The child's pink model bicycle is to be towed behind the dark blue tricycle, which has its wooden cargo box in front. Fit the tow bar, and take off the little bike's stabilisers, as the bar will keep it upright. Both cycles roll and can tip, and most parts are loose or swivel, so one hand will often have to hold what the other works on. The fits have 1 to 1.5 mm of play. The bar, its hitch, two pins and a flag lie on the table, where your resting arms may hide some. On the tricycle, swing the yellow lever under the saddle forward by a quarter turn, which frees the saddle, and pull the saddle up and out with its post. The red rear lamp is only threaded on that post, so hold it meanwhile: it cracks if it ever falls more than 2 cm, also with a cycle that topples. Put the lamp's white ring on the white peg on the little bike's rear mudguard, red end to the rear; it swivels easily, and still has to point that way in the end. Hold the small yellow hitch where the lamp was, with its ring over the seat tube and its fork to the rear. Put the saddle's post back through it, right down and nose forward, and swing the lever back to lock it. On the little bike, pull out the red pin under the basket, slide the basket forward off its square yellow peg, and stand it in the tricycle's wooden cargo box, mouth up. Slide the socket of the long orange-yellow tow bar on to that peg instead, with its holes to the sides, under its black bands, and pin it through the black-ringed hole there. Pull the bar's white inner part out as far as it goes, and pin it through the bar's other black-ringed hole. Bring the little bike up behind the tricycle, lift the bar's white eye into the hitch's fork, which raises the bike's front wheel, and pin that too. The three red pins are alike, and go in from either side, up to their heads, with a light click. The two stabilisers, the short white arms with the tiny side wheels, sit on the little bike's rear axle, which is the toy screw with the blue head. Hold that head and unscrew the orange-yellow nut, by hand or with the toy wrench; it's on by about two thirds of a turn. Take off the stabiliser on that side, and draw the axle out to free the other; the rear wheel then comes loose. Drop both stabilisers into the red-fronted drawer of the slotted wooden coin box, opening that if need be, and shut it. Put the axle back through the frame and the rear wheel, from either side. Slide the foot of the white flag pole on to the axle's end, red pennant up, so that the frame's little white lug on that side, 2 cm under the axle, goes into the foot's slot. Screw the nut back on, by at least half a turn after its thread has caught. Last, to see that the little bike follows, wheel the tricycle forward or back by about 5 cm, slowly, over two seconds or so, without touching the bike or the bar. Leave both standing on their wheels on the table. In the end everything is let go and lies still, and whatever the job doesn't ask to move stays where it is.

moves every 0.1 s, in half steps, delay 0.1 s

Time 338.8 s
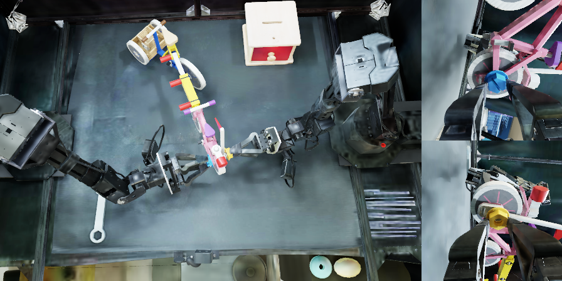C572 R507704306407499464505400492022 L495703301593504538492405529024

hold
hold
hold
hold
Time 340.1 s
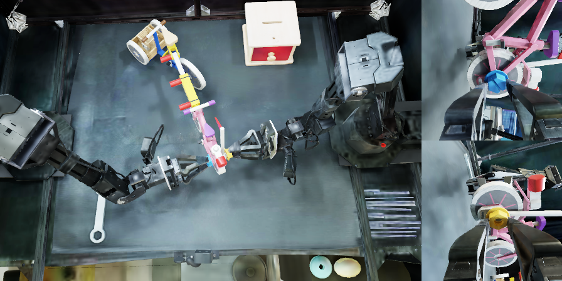C572 R507704306407500465492403523022 L495703302593503538500400510024

R500498496437498475490 L500498498537500516490
R498498496437498477490 L500498498537500516490
R498496498437500477490 L500496498537500516490
R500496498435498477490 L500496500537500516490
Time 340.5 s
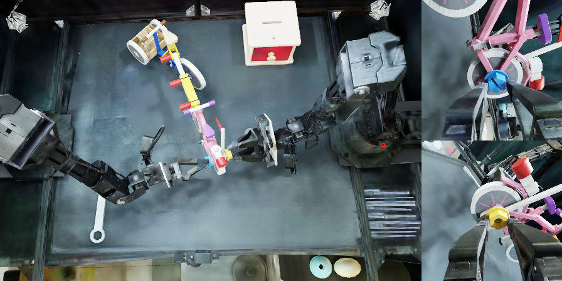C572 R507705306407500464477423560022 L495703301593503538510402483024

R500496498435498475490 L500496500537500516490
R498496498435498475490 L502494498537500516490
R498496498435498475490 L500496498539500516490
R498496496435498475490 L500496500539500516490
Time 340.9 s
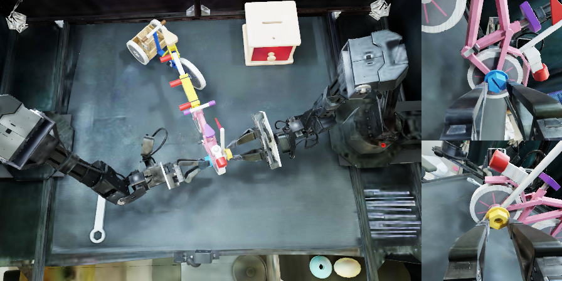C572 R507705306407500464467459585022 L496703301593503538519411460024

R498496496435498477490 L500496498539500516490
R498496496437498477490 L500496498541500518490
R496494496435498477490 L498496498541500516490
R496496498435498477490 L498496498539500516490
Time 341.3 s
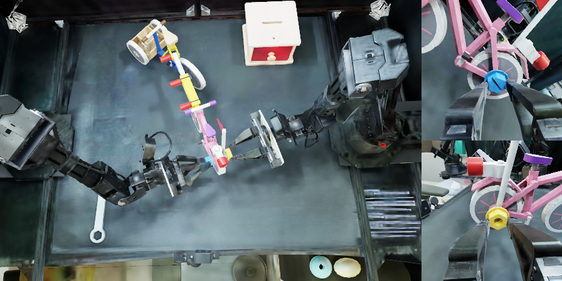C572 R507705306407500464465503593022 L496703301593503538528426438023

R496496496435498477490 L500496500539500516490
R496496494435498477490 L500498500539500516490
R496496496437498477490 L500498498539500518490
R494496496437498479490 L500498500539498516490
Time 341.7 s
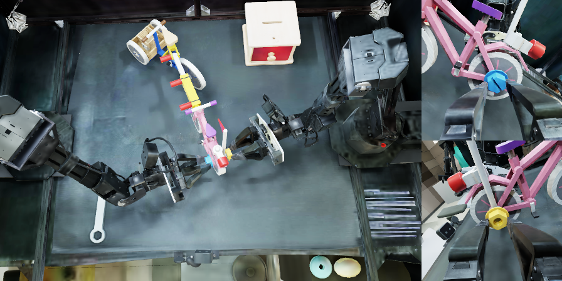C572 R507705306407500464469548582022 L496703301593502537533449421023

R494496496437498477490 L500498500537498516490
R494498496437498477490 L500500500537500516490
R494498496439498477490 L500500500537500516490
R494498496439498479490 L500500500537500516490
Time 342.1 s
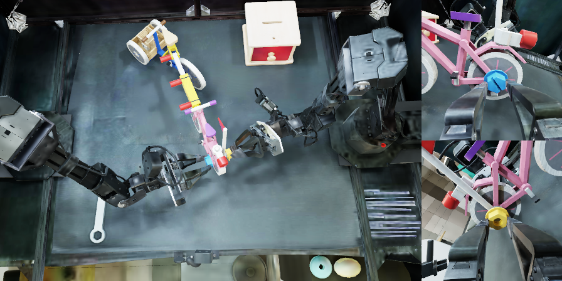C572 R507704306407500464480582553022 L496702301593502538537474411023

R494500496439498479490 L500504502537498518490
R494500496439498479490 L500504502537498518490
R494500496439498477490 L502504502537498516490
R494500496439498477490 L502504502537500516490
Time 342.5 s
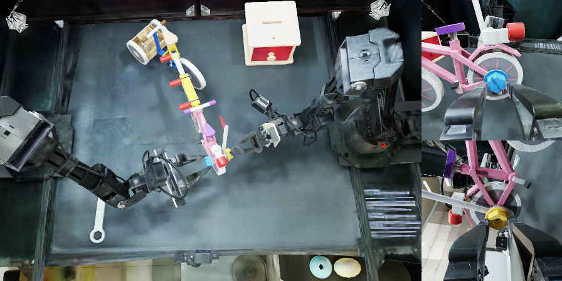C572 R507704306407499464494599514022 L495702301593502537537502407023

R494500496441498477490 L502506500537500518490
R494500494441498477490 L502506502539500518490
R496502494439498477490 L502506502537498516490
R496502494463498486490 L502508502522498511490
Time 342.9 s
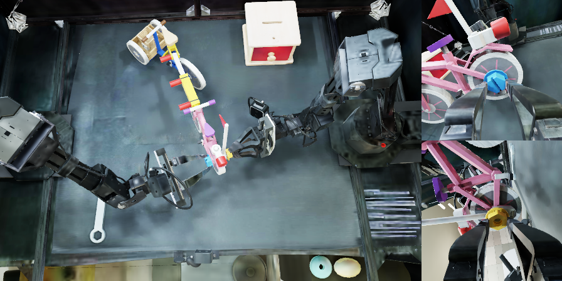C572 R507703306406500465510595472022 L495702301593501537535530411023

R496502494488498497490 L502506502508500504490
R494500494 L502504500
R494500494 L500506502
R496500494 L500506500
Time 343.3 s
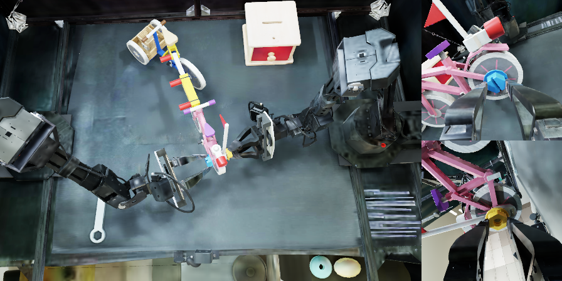C572 R507704306406499465514591461022 L496702301593501537534537414023

R496500494 L502504502
R496500494 L500506502
R496500496 L500504502
R496498496
R496498496
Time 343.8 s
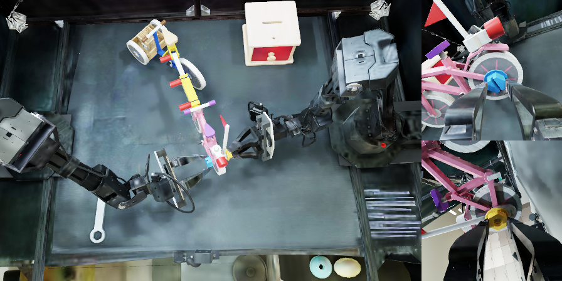C572 R507704306406499465514591461022 L496702301593501537534538414023

R496498498
R498498496 L500502502514500507490
R498498496 L502502502529500513490
R498498498 L502502504539500518490
R498498496 L502502502541500518490
R498498498 L502502502541500518490
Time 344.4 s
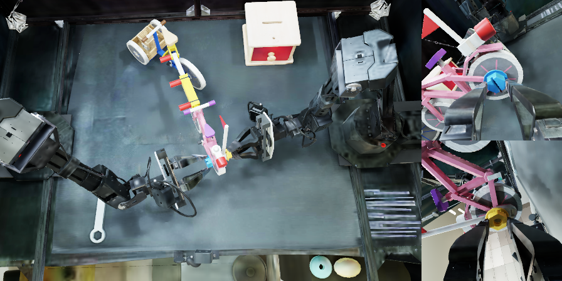C572 R507704306407499465514591462022 L495703300593502537530555422023

L502500502539500516490
L502500504539500516490
R498498496 L502500504539500518490
L502502502541500518490
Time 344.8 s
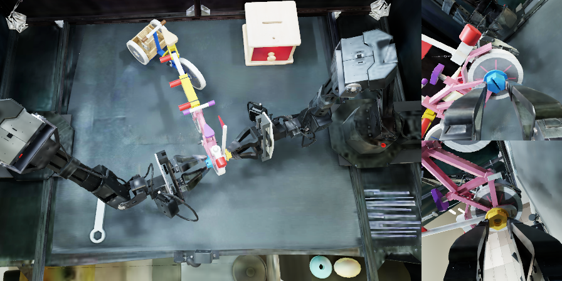C572 R507704306407499464514592462022 L495703300593502536522577440023

L502502504541500518490
L502500504541500518490
L504500504539500518490
L504500506539500516490
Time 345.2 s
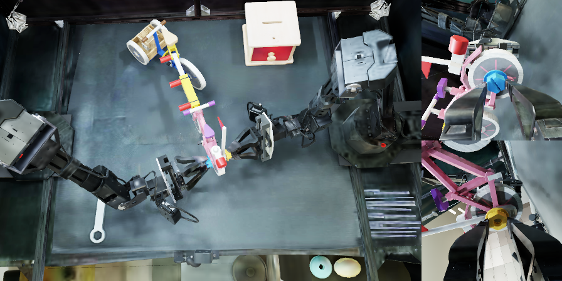C572 R506704306407499464513592462022 L495703300593503536511592463023

L502502508539500516490
L504500506539500516490
L504500508541500518490
L504498508541500518490
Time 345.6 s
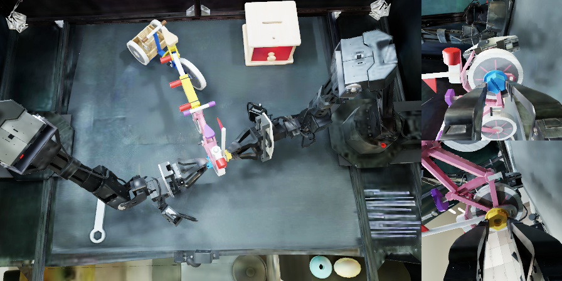C572 R507704306407499464514592462022 L495703300593503536501599488023

L502500508541500518490
L502500510541498516490
L502500510539498518490
R498500504 L502500510539498518490
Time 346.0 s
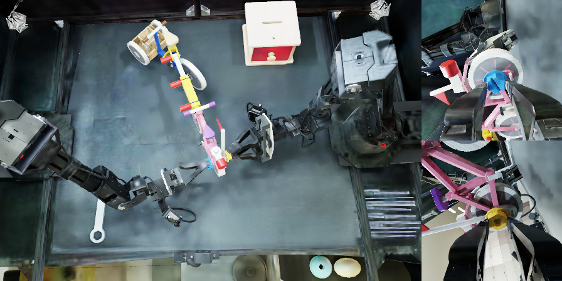C572 R507704305407499464514592462022 L495703300593504536490598516023

L502500510539500516490
L502498510524498509490
L501500512510498504490
L501500512
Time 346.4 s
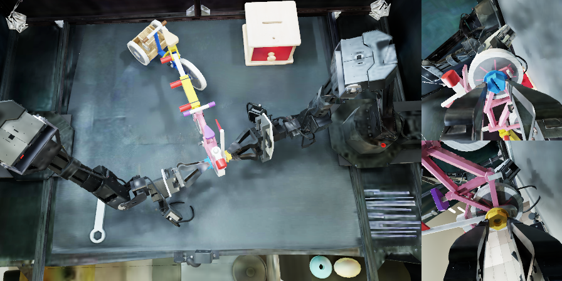C572 R507704305407499463514592462022 L495703300593505536482592536023

L502500510
L502500510
L502500510
R500500504 L502498510
R498498504 L504498510
R502498504 L504498510
R504498506 L502498510
R508498506 L501500512
R510500508 L501500512
R512500511 L502500510
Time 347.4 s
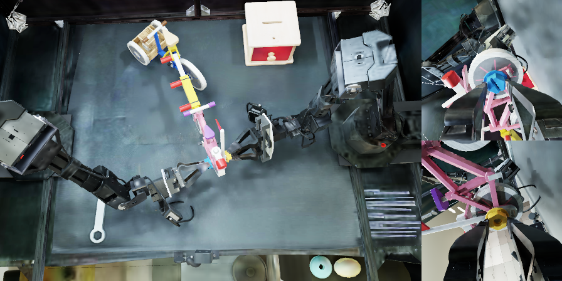C572 R507704305407499463513592462022 L495703300593505536482591537023

R514500511 L502500510
R512500509 L500500510
R512500507 L500502508
R510500504 L500502506
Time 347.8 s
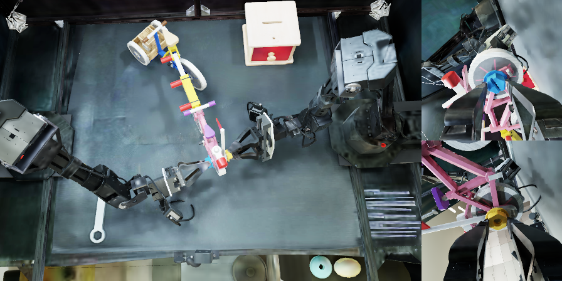C572 R507704306407498463513592463022 L496703300593504536482591537023

R510500506 L498500504
R510500506 L498500504
R510500506
R508500502
R506500500
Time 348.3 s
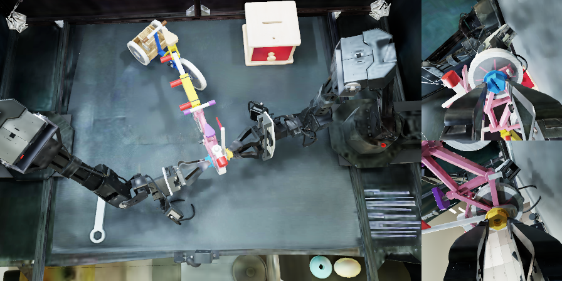C572 R508704306407498464513592462022 L496703301593505536481591536023

hold
hold
hold
hold
hold
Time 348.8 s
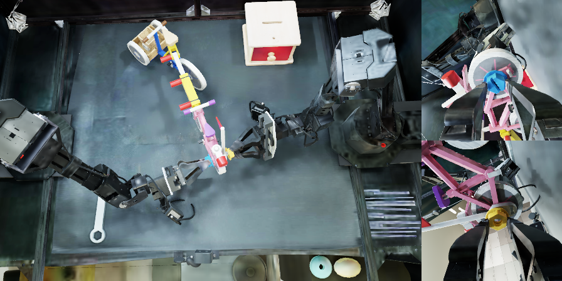C572 R508704306407498464513592462022 L496703301593505537481591536023

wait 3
R498500500510500502490 L500498500492500496490
R496500500520500507490 L500498500484500493490
R492500500524500509490 L500498500480500491490
R492500498525500511490 L500498500480500491490
R492498500525500511490 L500498500480500491490
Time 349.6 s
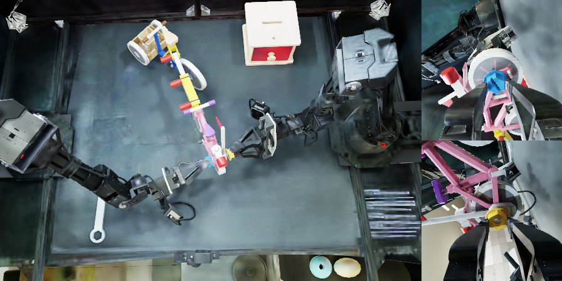C572 R508704306407499464510596473022 L496703301593505536484595527023

R492496500525500511490 L500498500480498491490
R492496498525500511490 L502498500480498491490
R492496498525500511490 L502498500480500491490
R492494500525500513490 L504494498478500489490
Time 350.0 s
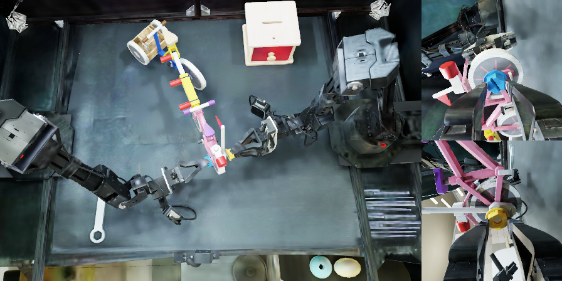C572 R508705306407500464504599489022 L495704301593505537489598514023

R490494500525500513490 L504496498478500489490
R490494500523500513490 L504494500480500489490
R490494502523502513490 L504494498480500489490
R490494500535500518490 L504494498473498487490
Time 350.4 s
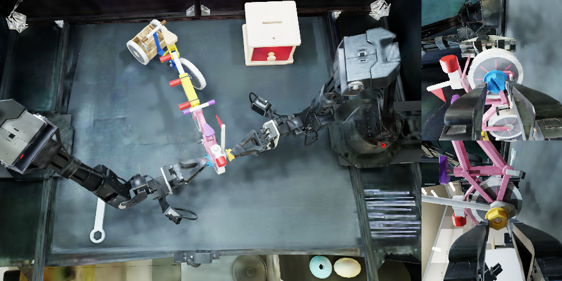C572 R508705306407500463498600505022 L495704301593505537494600501023

R490494500545502520490 L504492496463498484490
R490494500549502522490 L506492496459498482490
R492492500549500522490 L506492494459500480490
R492492500549500524490 L506492494459500480490
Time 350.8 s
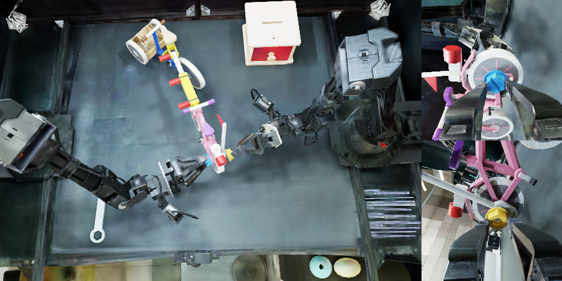C572 R508705306407501464488594533022 L495704302592506538503598478023

R492494500549500524490 L506492494459500480490
R492494502549500522490 L506492494459500480490
R492494500549502522490 L506492494459498480490
R492494500549502522490 L508490492459500480490
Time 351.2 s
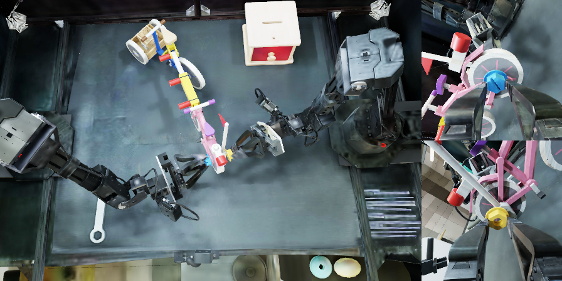C572 R508705306407500463476576561022 L495704302592506538514587453023

R494496500549500522490 L508492494459500480490
R492494500549500522490 L508490492459500480490
R494494500549500522490 L508490492459500480490
R494494500549502522490 L508492492459500482490
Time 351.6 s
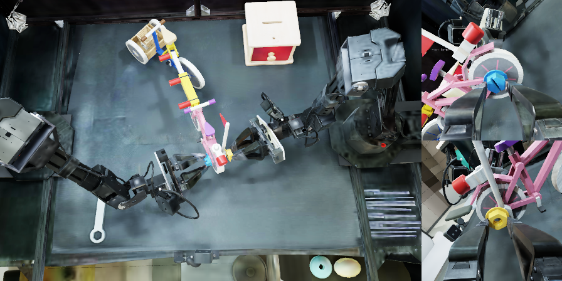C572 R508705306407500463468548582022 L495704302592506539524569432023

R492496500549502522490 L508492492459500482490
R494498500549502520490 L508492492459500480490
R494494500549500520490 L508492492459500480490
R494494500547500522490 L508492492461500480490
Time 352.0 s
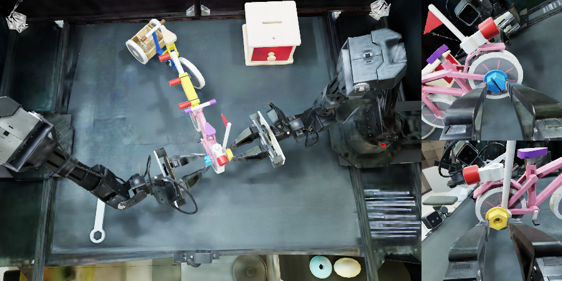C572 R508705306407500464464514592022 L495704302592506539532545417023

R494496502547502520490 L508490492461500480490
R494496502547502522490 L506490494461500482490
R494498500547502520490 L508490492461500480490
R494498500547500520490 L506492494461500482490
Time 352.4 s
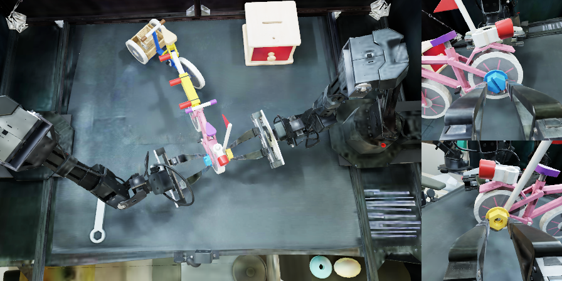C572 R508704306407500464465479591022 L495704302592507540538518409023

R494498498547500520490 L506494494461500482490
R494498500547502520490 L506494494461500482490
R494500500547502520490 L506496494461502482490
R494500500547500520490 L506496496463502482490
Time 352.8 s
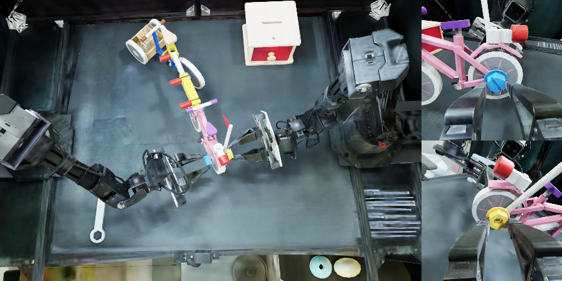C572 R508704306407500464470446579022 L495703302591507540541488409023

R494500498547500520490 L506496496463502482490
R494502500537502516490 L504498496471502487490
R492502500527502513490 L504498494478502491490
R492502498522500511490 L504498494484502491490
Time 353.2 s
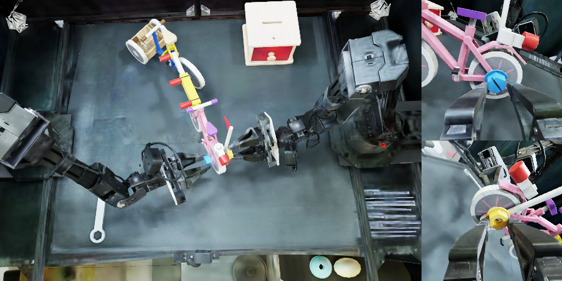C572 R508704306407500464478422559022 L495703302591507540539463416023

R492502498522500509490 L504498494484502491490
R490500500522500509490 L504498494484502491490
R490500500522502509490 L504498494484502491490
R490500500522502511490 L504498494484502491490
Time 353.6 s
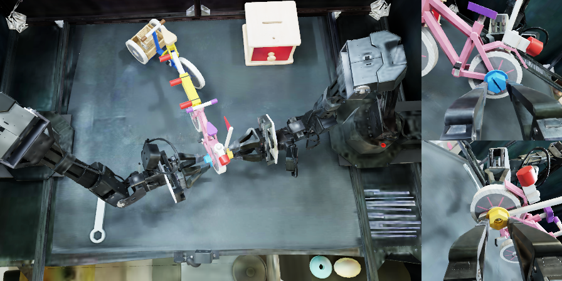C572 R508704306407500464483412545022 L495703302591507540538450422023

R490496498522500511490 L504498494484502491490
R492500498522500511490 L504500494484502493490
R490498498522500511490 L506498494482504493490
R488498497520500511490 L504498496482504493490
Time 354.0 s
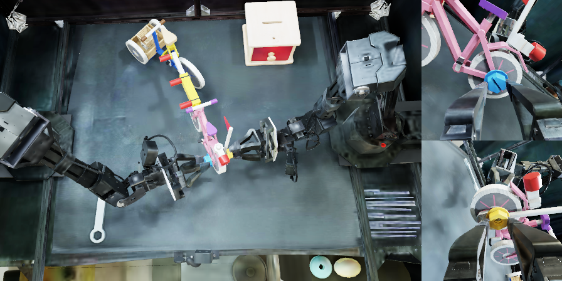C572 R508704306407500464488405530022 L495703302591507540535438430023

R490498498522500511490 L504498494484504491490
R490498498522500511490 L504502496486502493490
R488500499522502511490 L506500494484502491490
R488498499522500511490 L504502496484502493490
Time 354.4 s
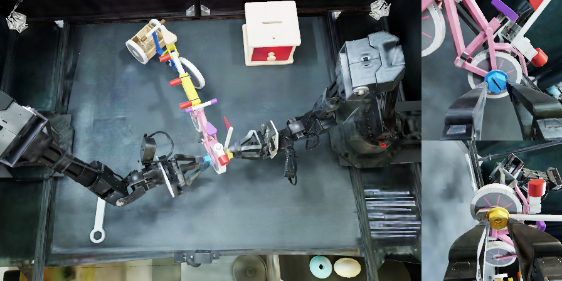C572 R508704306407500464494401514022 L495703302592508540532427440023

R488498497522500511490 L506500494484502493490
R488498497520500511490 L506500494484502493490
R488498499520500511490 L506502496484502493490
R488498497522500511490 L506502496484502491490
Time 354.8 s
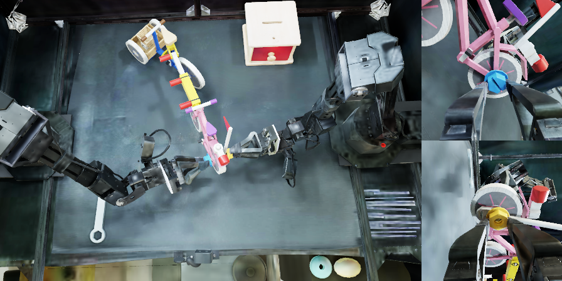C572 R507705306407500464500400498022 L495703302591508540528418450023

R488496499522500511490 L506502494484502493490
R488498499531500515490 L506500496476502489490
R490498500539502520490 L504504496469502487490
R490498500525502513490 L504504498480502491490
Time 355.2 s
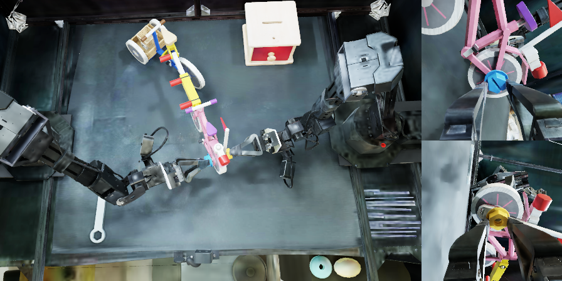C572 R507704306407500464508403478022 L495702302592507539522409466023

R490498498508500506490 L502506496
R492498500 L502506494506504502490
R492500500 L502506494506504504490
R490500500 L500508496506504504490
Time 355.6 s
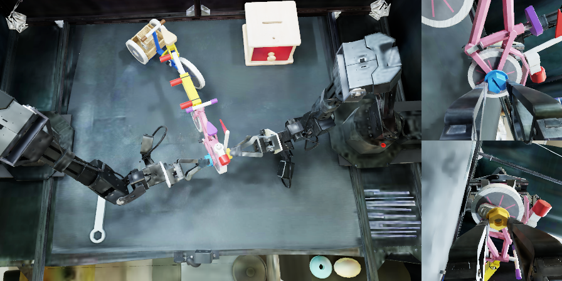C572 R507704306407500464512406469022 L495702302592507539519406473023

R490500502 L500506496506502502490
R492496502 L500504496
R492496502 L502502496
R494498502 L502502496
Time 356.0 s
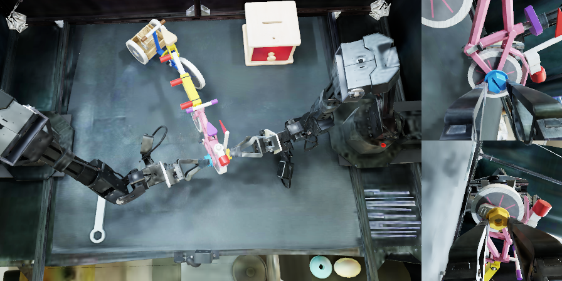C572 R507705306407500464512406469022 L495702302592507538519406472023

R494496502 L502504496
R492496502 L502502496518502507490
R492498502494502500490 L502504498531502513490
R492496500492500498490 L502504498539502516490
R492496500490500498490 L502504496539502518490
R492496500492500500490 L504502496539502516490
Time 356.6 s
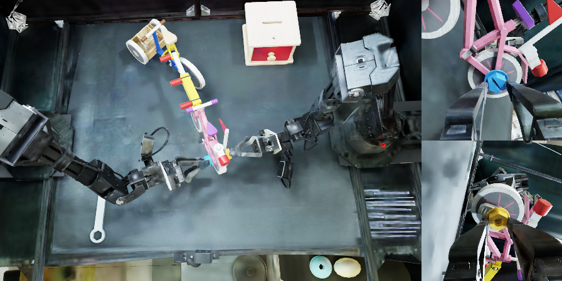C572 R507705306407500464511405471022 L495702302592507538526414455023

R494494500492500500490 L504502496539502516490
R494494500492500500490 L504502496539502516490
R494494500492500500490 L504502496539502516490
R494494500492500500490 L504502498539502516490
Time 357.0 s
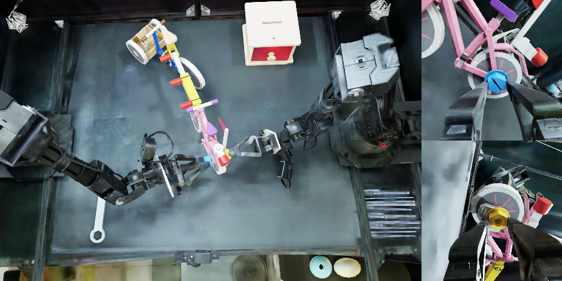C572 R506705306407500464510404475022 L495702301592507538532431435023

R494494500492500500490 L504502498539502516490
R494494500492500500490 L506502496537500516490
R494494500492500500490 L506502498537500516490
R496494500492500500490 L506504498539500516490
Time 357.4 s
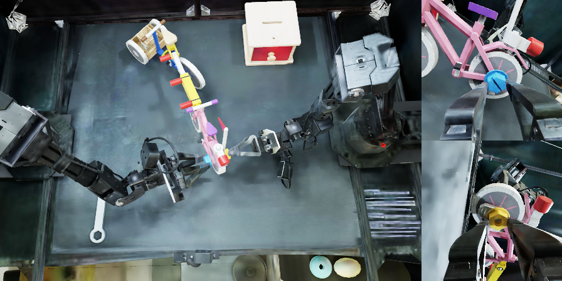C572 R506705306407500464509403478022 L495702301592507538537453420023

R496494500492500500490 L506504498539500516490
R496496500492500498490 L506504498537502516490
R496496500492500498490 L506504498537502516490
R494494500459500486490 L506504498539500516490
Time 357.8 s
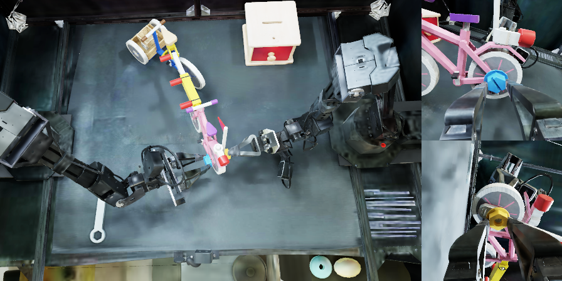C572 R506705306407500464507402481022 L495702301592507538539478410023

R496494500423500470490 L506504498539500514490
R496492498404500463490 L506502498537502514490
R496492498402500463490 L506500498537502514490
R496492498402500463490 L506500498539502514490
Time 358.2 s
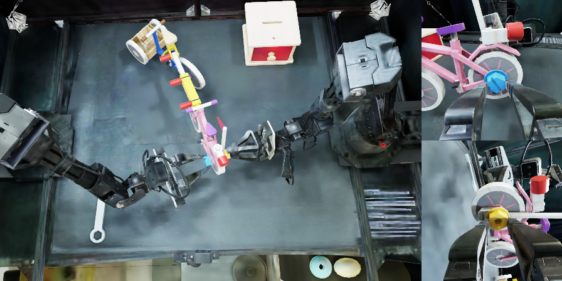C572 R506705306407500464490404527022 L495703301592506538538505408023

R496494498402500461490 L506502498539500514490
R496492498402498463490 L506502498537500514490
R496494498402498463490 L508500500537500514490
R496494498402498463490 L508500500524500509490
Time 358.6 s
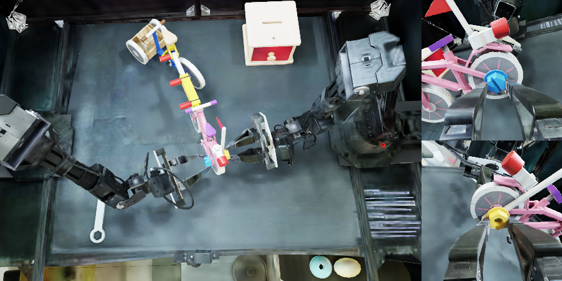C572 R506705306406500465471444577022 L495703301592506538534532412023

R496494498402498461490 L506502500510498502490
R496494496402498461490 L506500500
R496494496402498461490 L506500500
R496494498402500463490 L506500500
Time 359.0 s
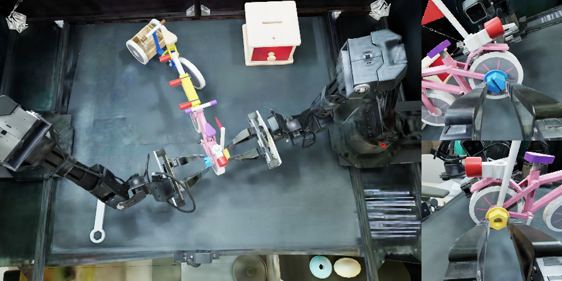C572 R506705306407500464465508593022 L495703301592505538533538414023

R496494498404498463490 L508500502
R496496498404498463490 L506502502
R496496498402498463490 L506502502
R496498498402498463490 L504504502
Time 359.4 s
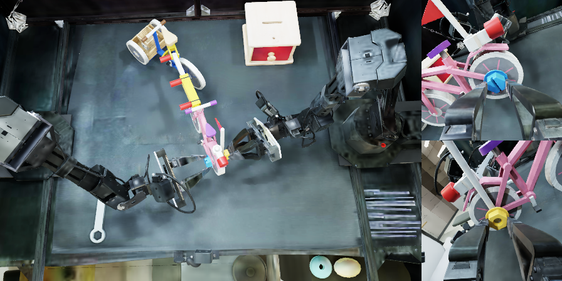C572 R506704306407500464474569568022 L495703300592505538534539414023

R494496500404500463490 L504502502
R494496500404500463490 L504502502
R494496498404498463490
R494496500404500463490 L502502502
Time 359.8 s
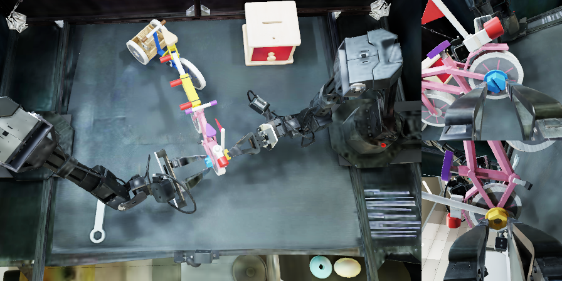C572 R506704306407500464496599511022 L495703300592505538534539414023

R494496500406500464490
R494496500441500479490
R494496498476498493490
R494496498
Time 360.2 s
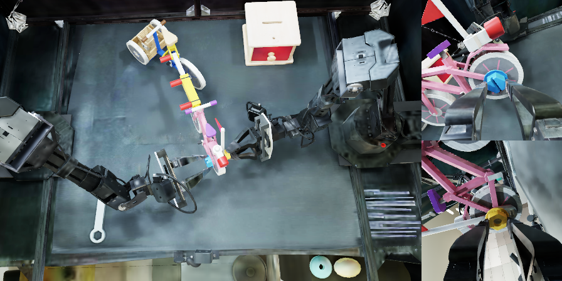C572 R506704306407500464514592463022 L496703301592505539534539414023

R494496498
R494496498
R494496498
R494496498
R494496500
R494496498
R494496498
R498498500
R504500504500500500490
R506500504
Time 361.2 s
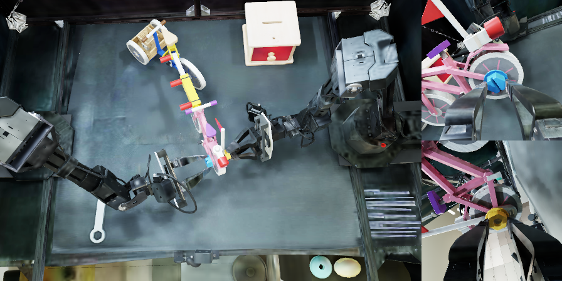C572 R506704306407500464515591462022 L496703301592505539534539414023

R506500504
R504500502
R504500500500500500523
R504500500500500500523
